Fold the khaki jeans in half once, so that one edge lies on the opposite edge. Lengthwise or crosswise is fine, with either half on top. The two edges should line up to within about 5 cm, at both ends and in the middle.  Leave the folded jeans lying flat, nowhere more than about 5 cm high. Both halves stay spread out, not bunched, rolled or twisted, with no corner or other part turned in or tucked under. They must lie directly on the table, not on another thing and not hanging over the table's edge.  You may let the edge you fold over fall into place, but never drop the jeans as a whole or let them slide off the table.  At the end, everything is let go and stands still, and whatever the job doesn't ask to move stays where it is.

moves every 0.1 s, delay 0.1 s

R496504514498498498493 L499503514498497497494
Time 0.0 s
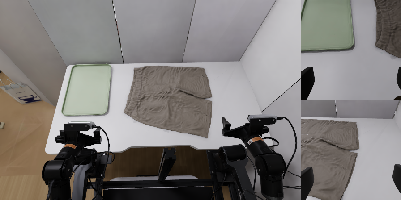C559 R588672332496547588600497506100 L436678324503560580600499497100

R493507528496495495493 L498507529496494493494
R490510540495493493500 L498509540495492490500
R492507534497494494500 L499506534496493491500
R491507534498493494493 L498506535497493491492
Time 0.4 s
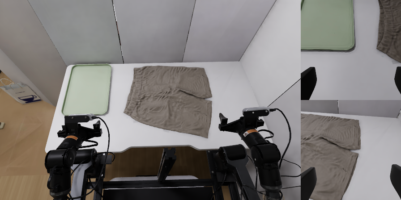C559 R585675339495551586599493510093 L435681331503563577600493503095

R491508537497493493493 L499508538496492491492
R490510542496492492500 L499510544495491489500
R493507534497494492500 L498507535497492492500
R494508534497493492493 L499507535497492491493
